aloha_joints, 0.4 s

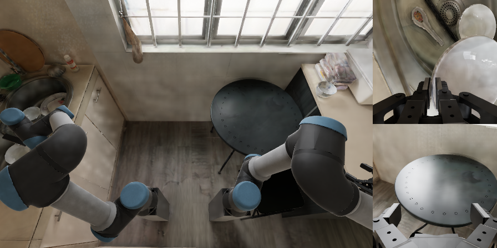R joints -297 -81 89 -42 -58 -160, 84 -670 1085, 79 39 -47, 44 -90 0, 85. L joints -131 -71 102 -142 -80 -115, 300 860 923, 9 37 -92, 22 90 38, 6. Camera -132 14 1828, 50 1 -87, 1 -100 0
[-2.295, -1.232, 1.775, -2.470, -1.391, -2.015, 0.07, -5.183, -1.417, 1.553, -0.727, -1.012, -2.799, 1.00]

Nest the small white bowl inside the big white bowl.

[-2.139, -0.897, 1.464, -2.500, -1.427, -1.937, 0.00, -5.183, -1.417, 1.553, -0.727, -1.012, -2.799, 1.00]
